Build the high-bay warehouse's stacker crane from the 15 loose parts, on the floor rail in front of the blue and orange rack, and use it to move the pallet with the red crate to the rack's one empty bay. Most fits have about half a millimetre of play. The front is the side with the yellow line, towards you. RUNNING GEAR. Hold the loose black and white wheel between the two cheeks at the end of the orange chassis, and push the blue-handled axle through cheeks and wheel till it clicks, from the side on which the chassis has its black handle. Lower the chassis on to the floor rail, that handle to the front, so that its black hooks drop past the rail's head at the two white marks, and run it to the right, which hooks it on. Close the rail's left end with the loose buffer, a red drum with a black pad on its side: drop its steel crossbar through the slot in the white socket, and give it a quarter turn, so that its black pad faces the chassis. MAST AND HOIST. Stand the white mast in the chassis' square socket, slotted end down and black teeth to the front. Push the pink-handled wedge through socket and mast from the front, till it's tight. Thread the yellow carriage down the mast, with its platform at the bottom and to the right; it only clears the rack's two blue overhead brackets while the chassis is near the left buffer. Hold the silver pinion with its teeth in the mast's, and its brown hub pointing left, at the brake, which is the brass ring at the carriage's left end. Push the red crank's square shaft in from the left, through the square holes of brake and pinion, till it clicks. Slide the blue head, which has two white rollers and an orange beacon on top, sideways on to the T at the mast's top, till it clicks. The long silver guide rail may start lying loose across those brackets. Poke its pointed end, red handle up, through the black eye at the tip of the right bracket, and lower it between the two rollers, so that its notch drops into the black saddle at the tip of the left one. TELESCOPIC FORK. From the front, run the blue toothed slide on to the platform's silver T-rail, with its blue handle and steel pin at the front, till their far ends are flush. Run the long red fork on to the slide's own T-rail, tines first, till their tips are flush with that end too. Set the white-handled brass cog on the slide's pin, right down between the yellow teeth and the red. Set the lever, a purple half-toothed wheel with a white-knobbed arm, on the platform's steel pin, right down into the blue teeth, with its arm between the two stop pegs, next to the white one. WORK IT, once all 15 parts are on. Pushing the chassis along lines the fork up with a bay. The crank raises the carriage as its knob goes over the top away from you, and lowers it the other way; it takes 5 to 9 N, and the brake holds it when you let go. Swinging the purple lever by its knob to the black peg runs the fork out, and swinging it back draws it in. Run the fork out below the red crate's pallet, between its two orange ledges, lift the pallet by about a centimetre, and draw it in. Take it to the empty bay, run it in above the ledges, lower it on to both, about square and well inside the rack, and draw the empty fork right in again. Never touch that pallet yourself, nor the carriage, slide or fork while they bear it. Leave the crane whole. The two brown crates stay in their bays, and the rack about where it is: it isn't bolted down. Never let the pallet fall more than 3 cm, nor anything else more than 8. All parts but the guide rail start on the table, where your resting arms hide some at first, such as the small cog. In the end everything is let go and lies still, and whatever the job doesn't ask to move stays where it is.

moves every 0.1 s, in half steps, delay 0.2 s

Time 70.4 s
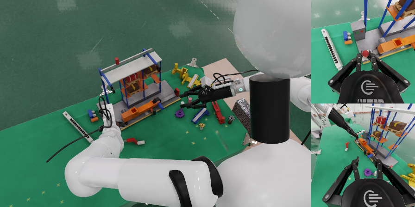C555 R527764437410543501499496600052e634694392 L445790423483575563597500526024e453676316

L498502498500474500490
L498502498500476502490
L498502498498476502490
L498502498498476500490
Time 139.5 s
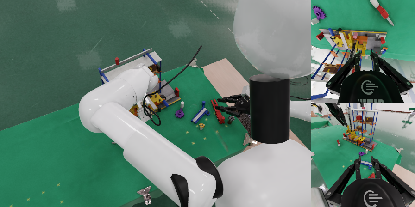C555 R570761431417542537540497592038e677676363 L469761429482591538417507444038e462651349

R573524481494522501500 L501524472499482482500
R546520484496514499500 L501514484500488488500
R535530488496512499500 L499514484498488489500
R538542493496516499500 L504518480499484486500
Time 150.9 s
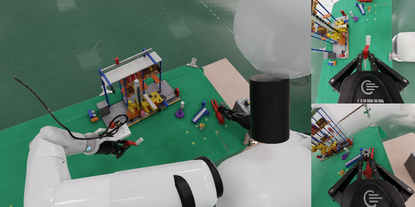C555 R578788444440542568579543543020e660701345 L470756377543581540550516415018e442654291

R454484506494494511490 L503482493503484484490
R443484501487494516490 L505480495504480480490
R441478501489492514490 L500484492501480482490
R442476503492494513490 L496484497499480482490
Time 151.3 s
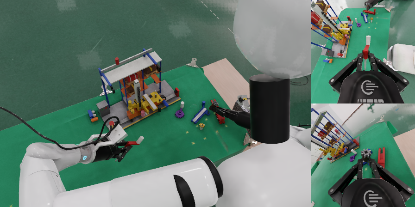C555 R567786444432540562571556542020e659701354 L472751373548574548562509422018e443653283

R437478500487496516490 L498482502502478480490
R437478498487496514490 L498486498501480482490
R437480498486498512490 L496490499499478482490
R432482493481502515490 L493490503500476480490
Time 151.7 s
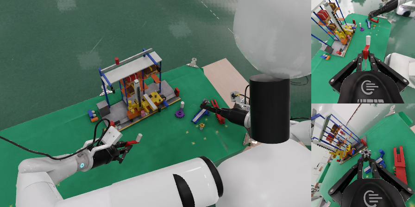C555 R555782444426537556564567539020e656701360 L472748372550567555573501432018e444653279

R442486493486502512490 L493492503501480484490
R439490487484502511490 L491494502501480484490
R434492482477504512490 L491492504502476480490
R442490483482502511490 L491496502499480484490
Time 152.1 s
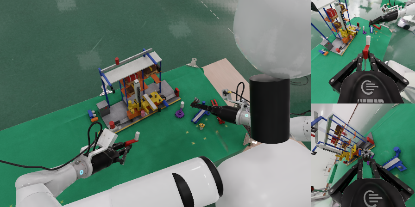C555 R543779443424537553558575531020e653702363 L472747372550561562581491443018e445653276

R444490483484502511490 L493498503499480484490
R439492480482502511490 L491498506500476480490
R437488476482502511490 L491500502499480482490
R439484480483502513490 L495498505501480482490
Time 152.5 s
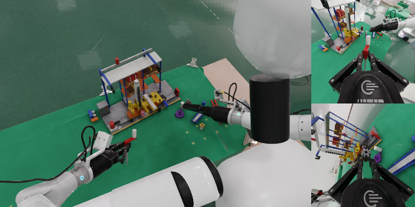C555 R532778439422538549553583519020e650704364 L471746372548554569587481455018e446654273

R437486480481504515490 L499498508502478480490
R441486481483502513490 L497502504499482482490
R439484480481504513490 L497500507499482482490e511522486
R432484481481504513490e461520491 L494500509500478478490e514524482
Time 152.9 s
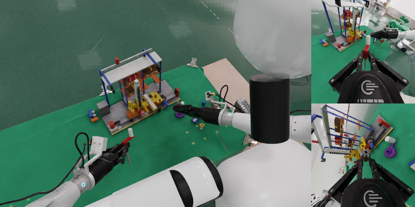C555 R520776435420537546545589507020e644707364 L470746373545549575589469467018e447656271

R437484480483504513490 L499504504499480482490
R440488483484502511490 L497504506499480482490
R436490484479504512490 L494502509502478478490
R442488485484504511490 L495504507501482482490
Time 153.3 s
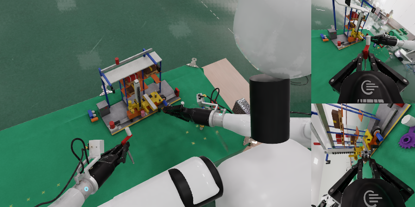C555 R508773431418536544538592494020e637710363 L470746374540543581588458479018e449660269

R440492483482504511490 L497504506500482480490
R436498484478506510490 L492500511500478478490
R444496485482506509490 L495504507501480482490
R441494481482506509490 L495504507501480482490
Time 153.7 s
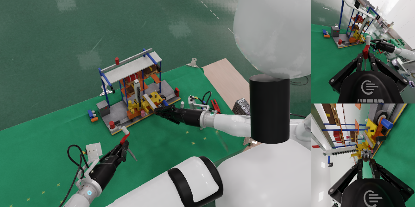C555 R496772428416536541530593481020e629713363 L468746375535538586584446490018e451663267

R437504476478506508490 L490506508500478478490
R440504474480504507490 L493506507502482480490
R449500503487502504490 L490508508502478478490
R454500530491502502490 L486508512501474474490
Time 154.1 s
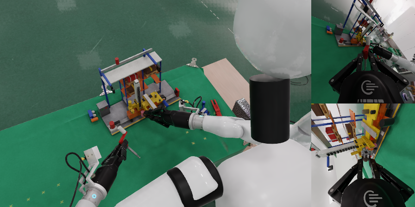C555 R485772424416537540524591467020e618715360 L467747376528533590576435501018e454667265

R471496527 L483514513501470472490
R486492510 L479514514501470472490
L481518517502470470490
L476520518504470470490e537542487
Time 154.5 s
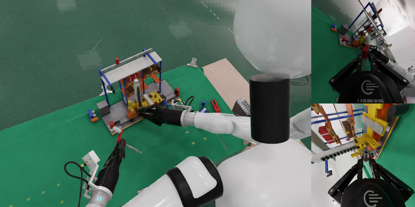C555 R478772427416537539523590463020e611714363 L465749378517529594563423512018e458672263

L476524522503470472490
L475528524503470472490
L472528531504470470490
L469532535504470470490
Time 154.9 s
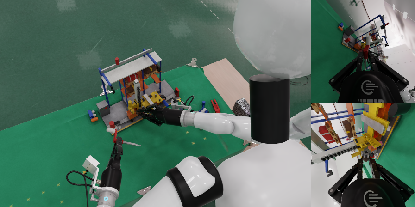C555 R477772427416537539523590463020e611714363 L460753382502525597543412521018e464680261

L463534546503470472490
L463536554503472474490
L475524538503482482490
L475524538503484484490
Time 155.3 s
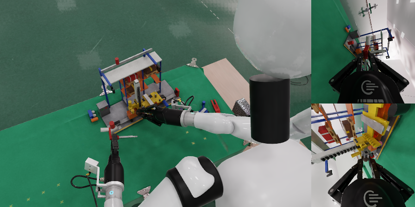C555 R477772427416537539523590462020e611714363 L454759390488524596521406526018e470689264

L467532547501480482490
L467530555502480480490e534542535
L468532553501482482490
L472532550499484484490
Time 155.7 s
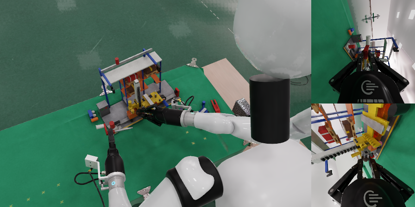C555 R477772427416537539523590462020e611714363 L448764399478524595506404526018e475697270

L479526545499486484490
L479520535500488488490
L485518524500492492490
L496514520500494492490
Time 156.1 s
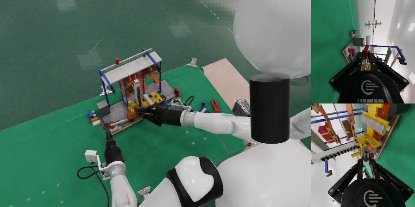C555 R477772427416537539523590462020e611714363 L442769409472527592494404526018e479702277

L505510517501494494490
L509508518501496496490
L508508514499496496490
L502506513
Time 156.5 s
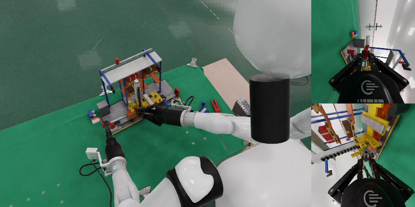C555 R477772427416537539523590462020e611714363 L442772413469528591489404525018e481705281

L508506514501496494490
L508510512501496494490
L504508509
L501506504
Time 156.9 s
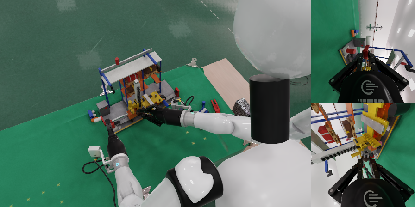C555 R477772427416537539523590462020e611714363 L443772415468528590487404525018e483706283

hold
hold
hold
hold
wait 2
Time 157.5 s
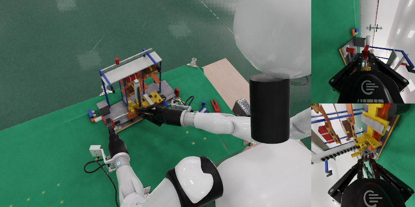C555 R477772427416537539523590462020e611714363 L444773416468528590485404525018e484707284

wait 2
Re502498509
Re506496513
R500500502506498499490e507494518
R501498504e507494520
Re507494520
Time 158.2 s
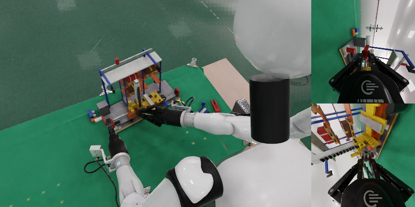C555 R477772427416538539521589460020e611714364 L444773416468529590485404525018e485707284

R498498498505496497490e508492524
R496496497505496497490e507490528
R496496497e507486536
R496496497e509480549
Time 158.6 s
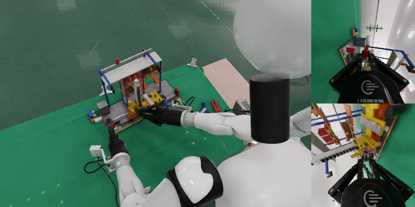C555 R478773428416538539522589461020e612714365 L444773416468529590485404525018e485707284

Re509470569
Re509458593
Re503444615
R500496502e495428635
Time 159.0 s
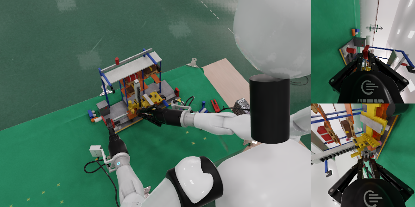C555 R477773427416538539523590462020e612713367 L444773416468529590485404525018e485707284

R499494504e483412656
R499494504e483414654
R499494504e482414651
R499492504e481416647
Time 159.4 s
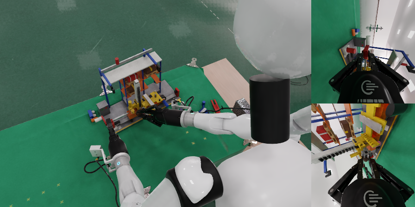C555 R478773427416539539524589462020e612713368 L444773416468529590485404525018e485707284

R497490504e481418643
R497486506e480420637
R495480507503500505490e480422630
R495474507505500507490e479426622
